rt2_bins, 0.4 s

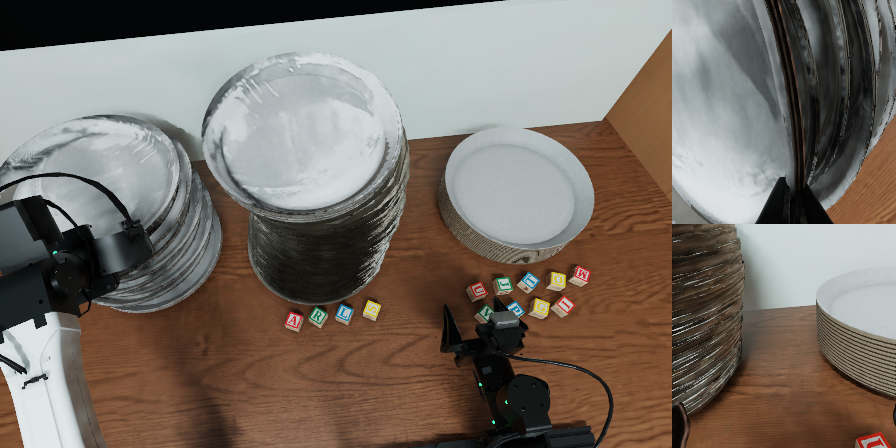R 243 -235 176, 99 6 -8, 6 -100 -6, 92. L 358 375 309, 56 20 -80, -76 -25 -60, 4. Camera 54 11 912, 46 -3 -89, -10 -99 -2

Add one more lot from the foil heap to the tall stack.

0 128 128 128 128 128 128 0 129 128 131 128 126 127 255
